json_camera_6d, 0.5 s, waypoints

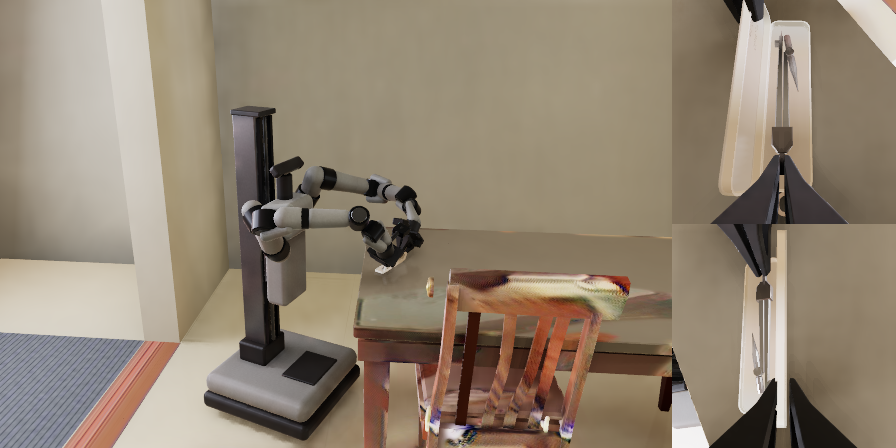R 174 128 1938, 21 49 85, 76 46 -45, 7. L 218 112 2040, -41 86 -30, -81 -20 55, 3. Base. Camera 1565, 0 -94 -34
{"right": {"position": [0.174, 0.128, 1.938], "rotation": [0.610, -0.743, 0.275, 0.764, 0.459, -0.454], "gripper": 0.007}, "left": {"position": [0.218, 0.112, 2.040], "rotation": [-0.411, -0.467, -0.783, -0.815, -0.197, 0.545], "gripper": 0.003}, "base": [0.000, 0.000, 0.000]}

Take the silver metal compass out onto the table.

{"right": {"position": [0.174, 0.129, 1.938], "rotation": [0.609, -0.744, 0.275, 0.764, 0.459, -0.453], "gripper": 0.002}, "left": {"position": [0.217, 0.102, 2.037], "rotation": [-0.413, -0.462, -0.785, -0.815, -0.198, 0.545], "gripper": 0.000}, "base": [0.000, 0.000, 0.000]}
